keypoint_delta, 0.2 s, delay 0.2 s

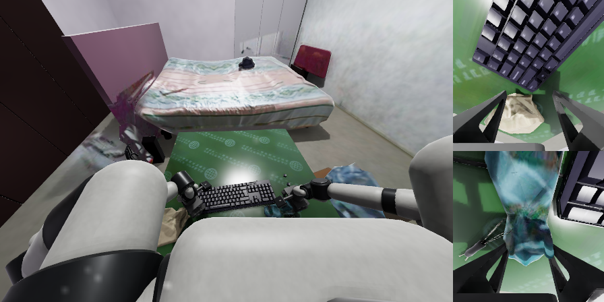R 317 682 292, 0 100 -1, -32 1 95, 65. L -163 648 266, 2 100 1, 70 -1 -71, 83. Base. Camera 695, -1 71 71, 100 1 0

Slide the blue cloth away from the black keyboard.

R518500512498500505500499496 L500500500503500497497500503 B500500500
